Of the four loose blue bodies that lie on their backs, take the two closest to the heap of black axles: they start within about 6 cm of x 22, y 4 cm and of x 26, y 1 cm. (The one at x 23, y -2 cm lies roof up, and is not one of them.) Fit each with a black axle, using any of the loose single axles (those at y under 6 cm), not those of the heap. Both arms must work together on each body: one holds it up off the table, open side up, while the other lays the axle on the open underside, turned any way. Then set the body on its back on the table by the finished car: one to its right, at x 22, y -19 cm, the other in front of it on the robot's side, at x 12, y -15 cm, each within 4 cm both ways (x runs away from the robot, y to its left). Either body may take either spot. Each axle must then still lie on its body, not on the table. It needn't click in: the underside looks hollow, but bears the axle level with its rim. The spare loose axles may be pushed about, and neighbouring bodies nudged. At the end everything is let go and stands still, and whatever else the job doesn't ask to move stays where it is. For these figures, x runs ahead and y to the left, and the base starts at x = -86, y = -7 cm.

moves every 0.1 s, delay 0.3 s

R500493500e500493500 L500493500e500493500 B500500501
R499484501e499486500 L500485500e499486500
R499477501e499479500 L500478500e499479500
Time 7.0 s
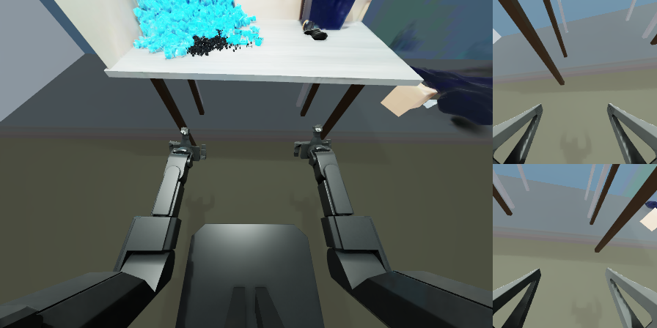C560 R575629354508553584599486499099e582607236 L440633352491554583599516500099e433607235

R499472501e499474500 L500472500e500473500
R500467501e499469500 L500468500e500469500
R500464500e499466500 L500464500e499465500
R500460500e499462500 L500461500e500461500
R500456501e499458500 L500457501e501458499
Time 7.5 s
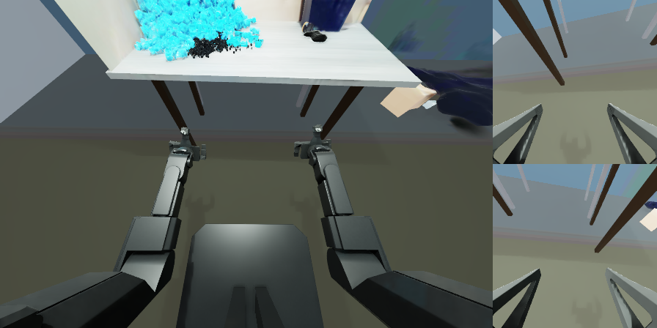C560 R575629353508554584599486499099e582607236 L440632352491555583599516500099e433607235

R500456502e499454500 L499457501e501454499
R499457502e498450499 L498457501e501450499
R498456502e496446499 L498457501e501446499
R498454503e495443499 L499456501e502442499
R498453503e494439499 L501456502e504439499
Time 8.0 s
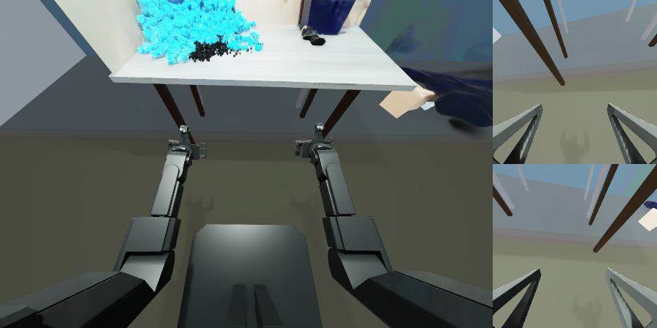C561 R569623353508555583599486500099e578604236 L435626351490555583599516502099e429604234

R499453504e494435499 L501456502e506435499
R499459504e493439499 L501462503e507439499
R499466505e491442499 L501469503e508442499
R498464504e490438498 L501468502e508438498
R499467503e490441498 L501471501e508441498
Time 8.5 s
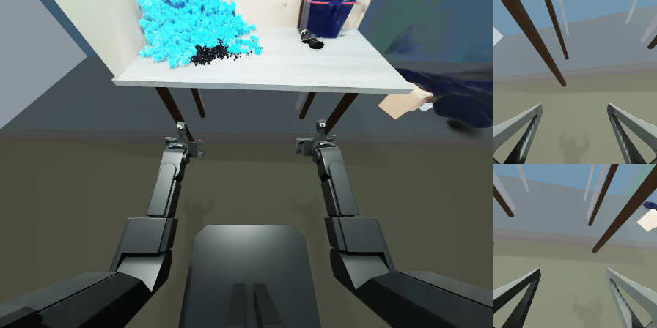C560 R575619355509555583599486499099e583604239 L440622355491555583599516500099e431603239

R498463504e490437498 L501467501e508437498
R499467504e490440498 L500470501e508440498
R498462504e490436498 L500466501e508436498
R499465504e490439498 L500469501e509439498
R498468504e490442498 L500472502e509442498
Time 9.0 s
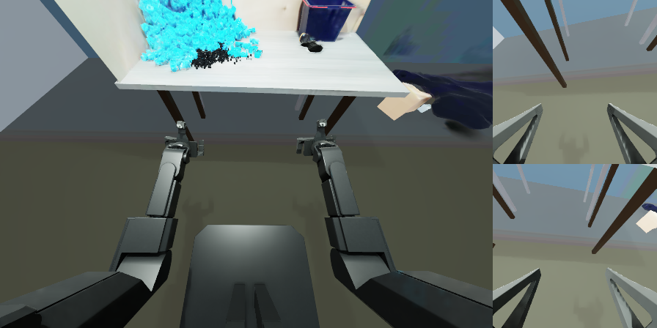C560 R572619352508555583599486499099e581604235 L437622351490555583599516501099e429604235

R499464504e490438498 L500468501e509438498
R499468503e490441498 L500471501e509441498
R499463504e490437498 L500467501e509437498
R499467504e490440498 L500470501e509440498
R499463504e490436498 L500466501e509436498
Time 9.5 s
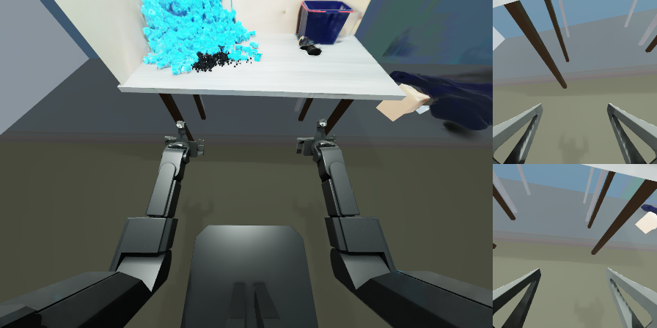C560 R573615353508554584599486500099e583600237 L438617351490555583599516502099e431599235

R499466504e490439498 L500469501e509439498
R499469504e490442498 L500472502e509442498
R499465504e490438498 L500468502e509438498
R499467503e490441498 L500471501e509441498
R499466504e490440498 L500470501e509440498
